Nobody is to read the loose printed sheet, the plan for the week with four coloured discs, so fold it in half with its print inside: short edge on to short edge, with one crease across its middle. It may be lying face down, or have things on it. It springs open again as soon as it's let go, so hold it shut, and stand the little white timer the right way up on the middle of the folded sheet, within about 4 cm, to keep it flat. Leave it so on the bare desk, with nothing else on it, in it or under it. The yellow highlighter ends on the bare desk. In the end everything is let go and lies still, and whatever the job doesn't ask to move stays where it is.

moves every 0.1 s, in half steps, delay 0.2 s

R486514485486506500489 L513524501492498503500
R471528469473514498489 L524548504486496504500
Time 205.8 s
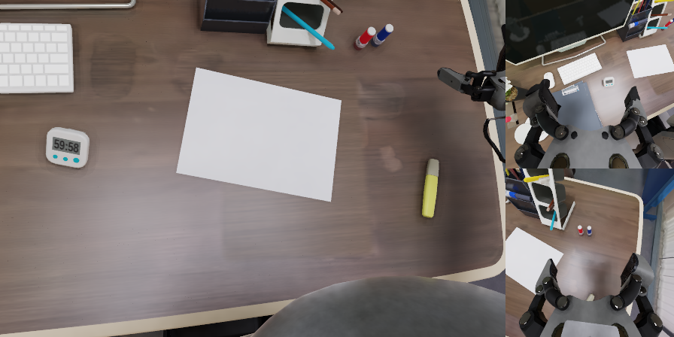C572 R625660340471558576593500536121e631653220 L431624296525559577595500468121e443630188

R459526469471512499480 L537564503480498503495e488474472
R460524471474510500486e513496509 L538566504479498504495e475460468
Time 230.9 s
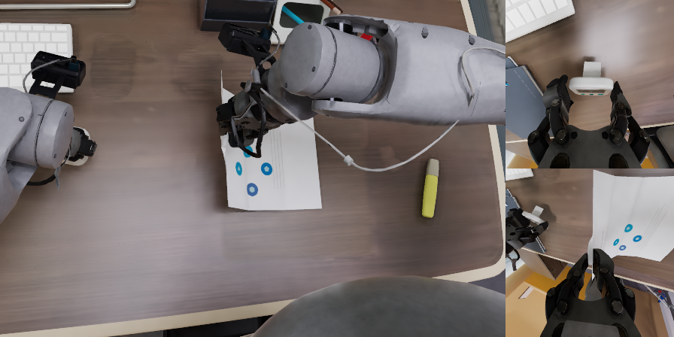C572 R526674305466594498594534506008e623595292 L466697303503598520598500482072e429618222

R570506506500500507493e566470485 L563476506502506499490
R576504509500502507493e568464481 L573486504502508499490
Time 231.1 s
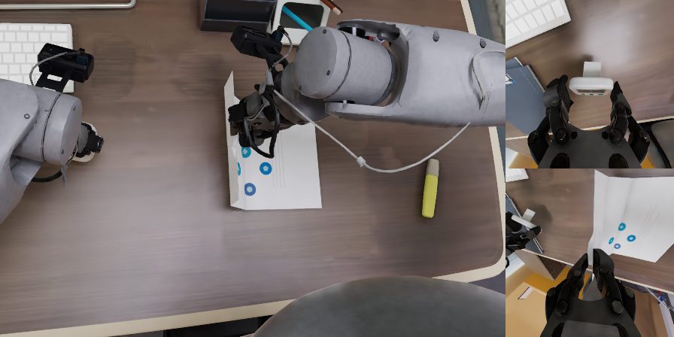C572 R531676305465593498593536506008e627594291 L469692304503598520598500482072e429617223

R577508511500502507493 L573490504500508500490
R577514511500502507493 L574492506500508500490e520510539
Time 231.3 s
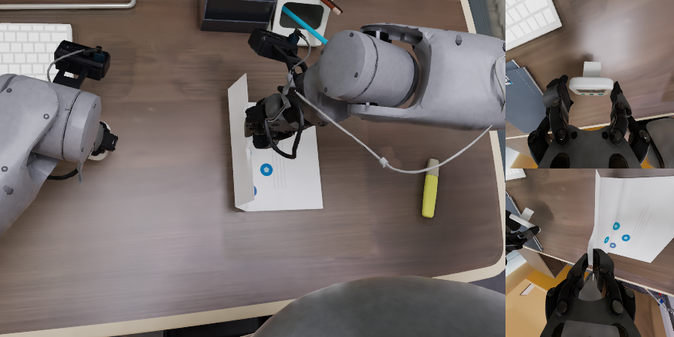C572 R537676305461592497592539506008e634591289 L476690304504598520598500480072e431619225

R575516507500502507493 L574494506502508499490e518504541
R570528506501502509493 L573494504502508499490
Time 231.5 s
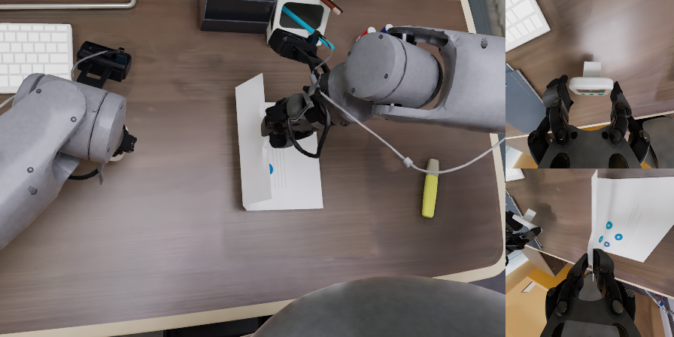C572 R544677306459591497591542506008e640589287 L483690304504598520597500477072e433620228

R567540505499502510493 L576496504502508499490
R565546502496502509493 L573496504502508499490
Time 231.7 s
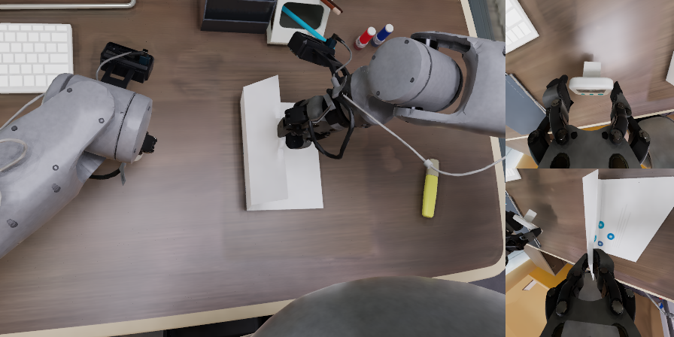C572 R550678307455590498589545507008e646589283 L490689304505598520597500475072e435621232

R563548506499502510493 L573496504500506500490e527502547
R564550507499502510493 L573496504500506500490e528496553
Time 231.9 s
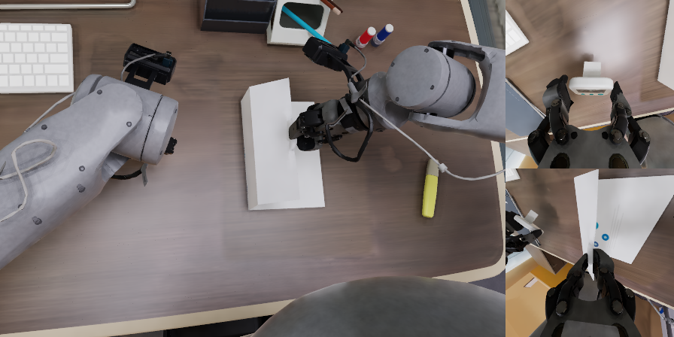C572 R556682307452587497587548507008e651590280 L497689304506598520596500472072e438623236

R564550505496502509493 L571494508502508499490
R557556504497504511493e528534469 L571496505502508499490
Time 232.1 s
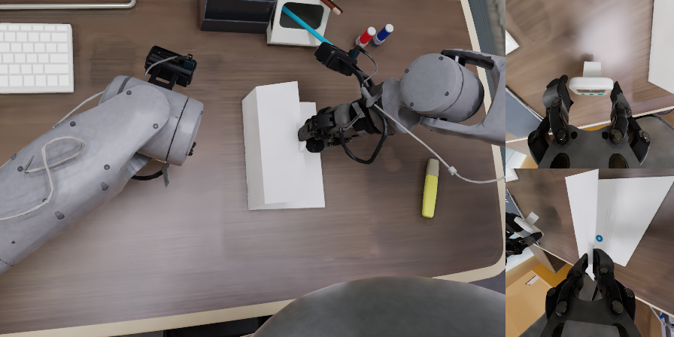C572 R561686308448585497585552507008e654592278 L504689304506598519596500471072e441624240

R553564505499504510493e521540473 L573496504500508500490
R548564501497502511493 L572496502500506500490e538492549
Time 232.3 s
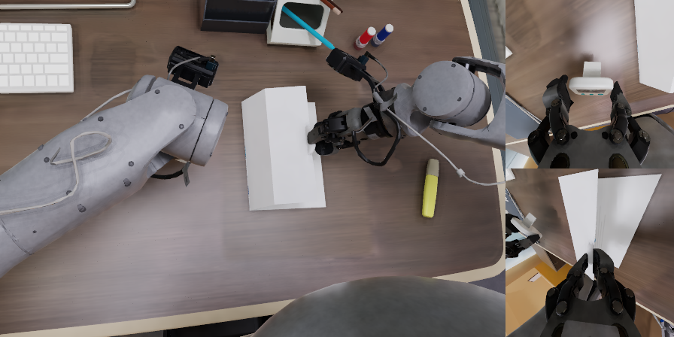C572 R567690308444583496583556507008e657594275 L511689304507598520595500468072e444624244

R543556501498502508493 L570496506502506499490e536486550
R539548502499502506493 L561496507503508501490
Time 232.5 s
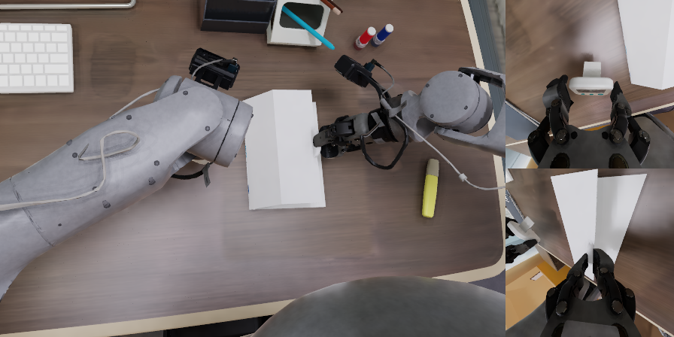C572 R571696308440580496580560506008e659598273 L519689304507598519594499466072e448625248

R533540500 L553496505
R529532501499500503493 L543496504501504502490
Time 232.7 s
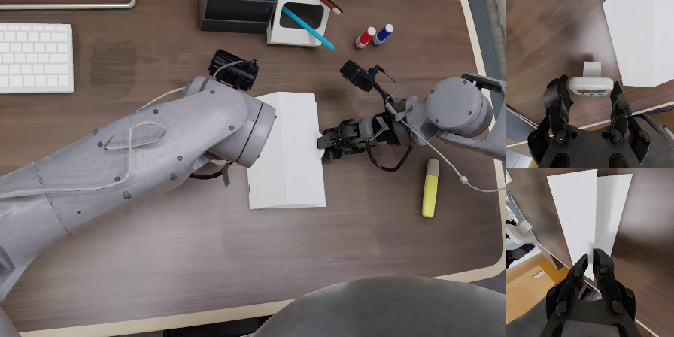C572 R574701309437578496578563506008e659600272 L525688305508598519593499464072e452624253

R516520499 L525498503e516486525
R516516499 L521498503e510482524
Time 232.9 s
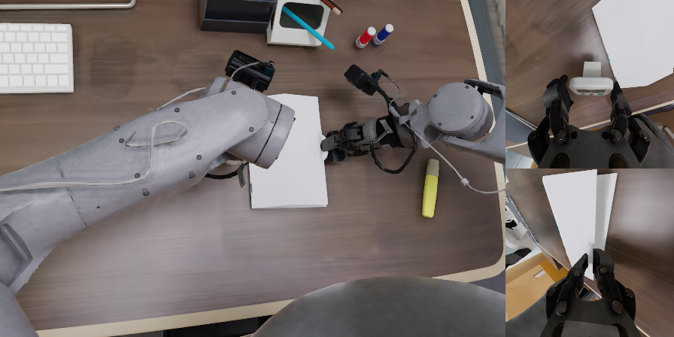C572 R577704309436577496577564505008e659602271 L530688305508598519593500462072e455624255

R516512499 L518498506
R518512498 L521496503500502500490
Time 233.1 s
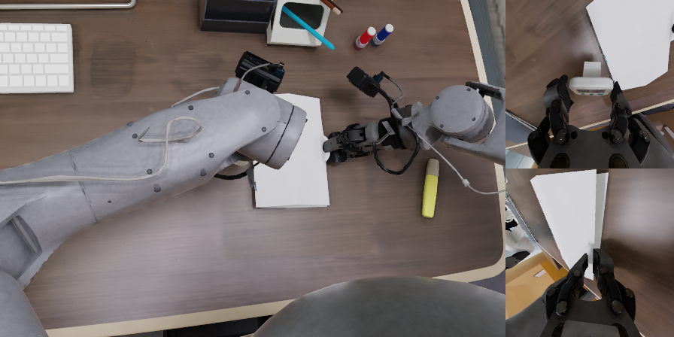C572 R578705309436577496576564505008e659602271 L533688305508598519592500462072e457623258

R516510499 L518498503
R514508500 L514498503
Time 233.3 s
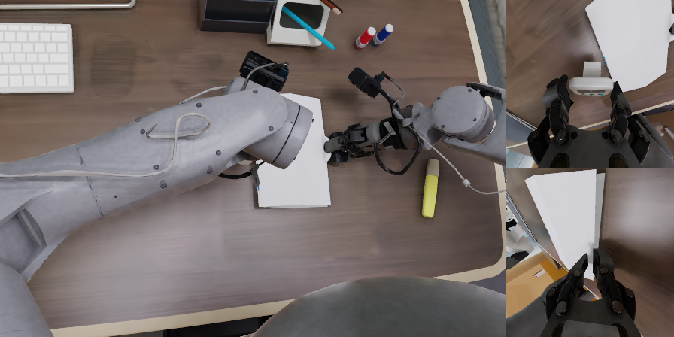C572 R579706309436576496576564505008e659603271 L535688305508598519592500462072e458622259

R513508501 L513498501e503482517
R512508500 L511498503502502499490e502478518
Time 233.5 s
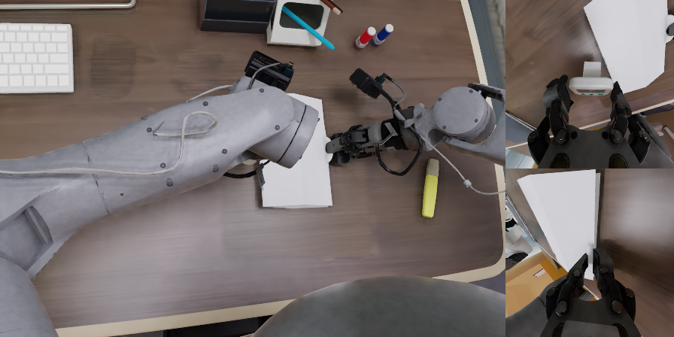C572 R580707309436576496576564505008e659603270 L536688305508598519592500461072e460622260

R513508499 L509496506
R513506499 L509498504
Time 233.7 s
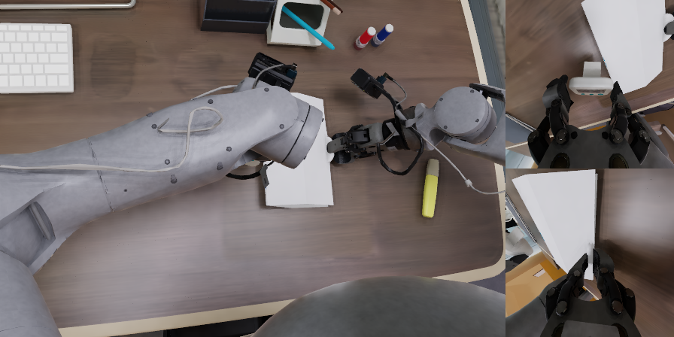C572 R581707309436577496576564505008e659603270 L538688305508598519592499461072e460621261

R511506498 L508498502
R506504499 L504498502
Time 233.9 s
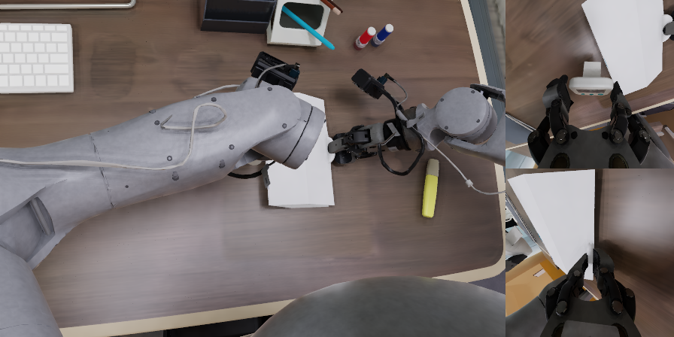C572 R582707309436576496576564505008e659603270 L539688305508598519592500460072e460620262

R504504500
R504504500
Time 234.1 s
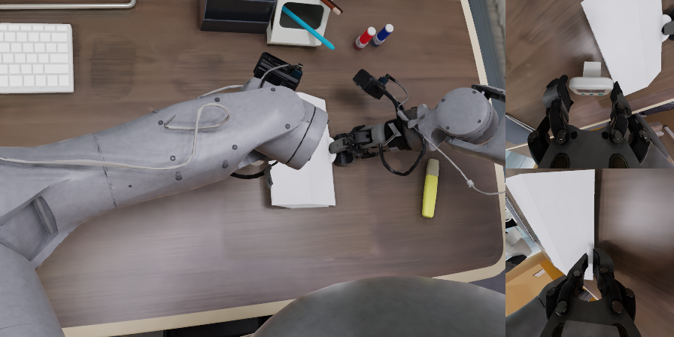C572 R582708309436577496576564505008e659603270 L539688305509598519592500460072e461620263

R504504500
R503502498
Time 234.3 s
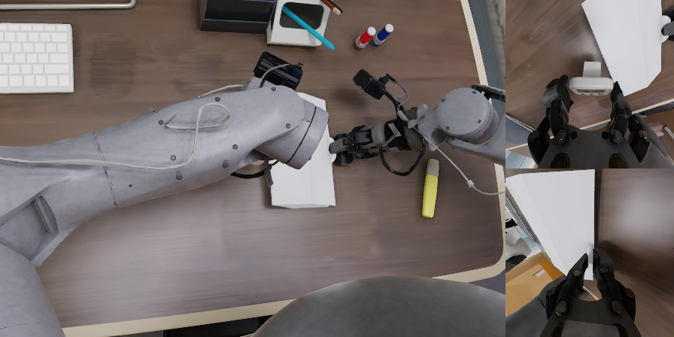C572 R582708309436577496576564505008e659603270 L539688305509598519592500460072e461620263

hold
hold
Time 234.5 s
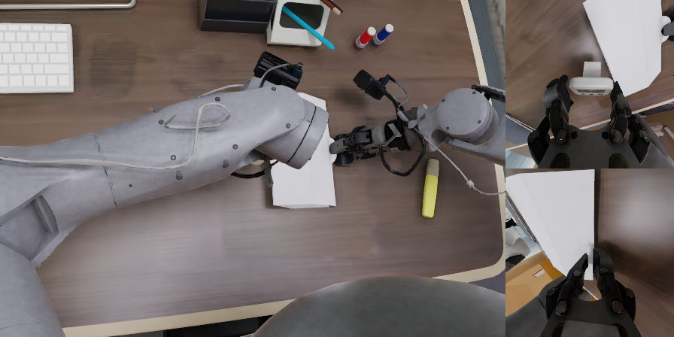C572 R583708309436577496577564505008e659603270 L539688305509598519592500460072e461620263

hold
hold
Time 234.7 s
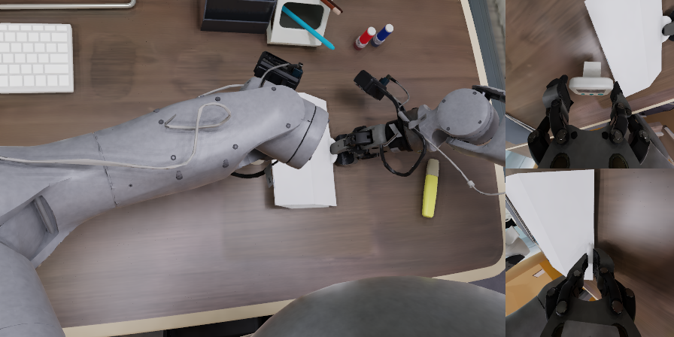C572 R583708309436577496577564505008e660603270 L539688305509598519592500460072e461620263

R491500501
R486500500
R483500499
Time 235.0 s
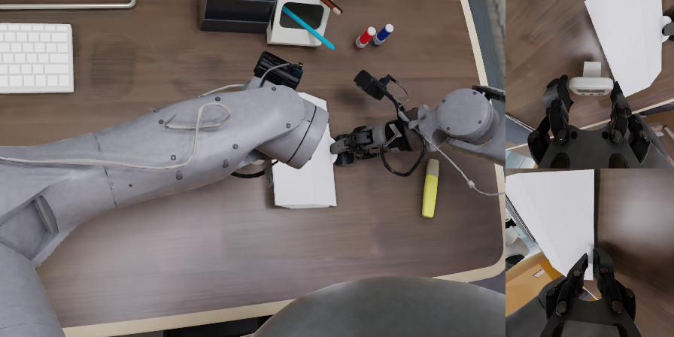C572 R583708309436577496577564505008e659603270 L539688305509598519592500460072e461620263

R483498499
R483498499
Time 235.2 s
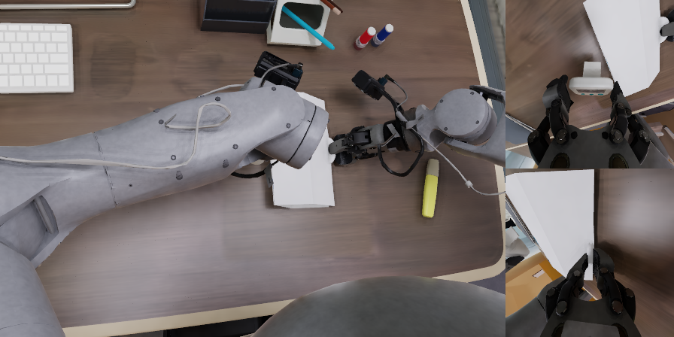C572 R582708309436577496577564505008e659603270 L539688305509598519592500460072e461620263

R483498499
R485498498
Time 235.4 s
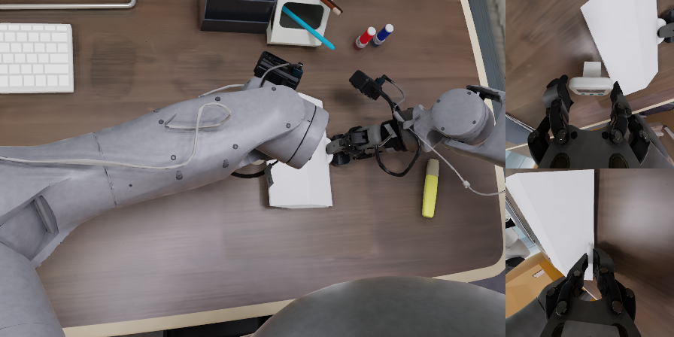C572 R581708309436577496577564506008e659603271 L539688305509598519592500460072e461620263

R488498500
R493498500
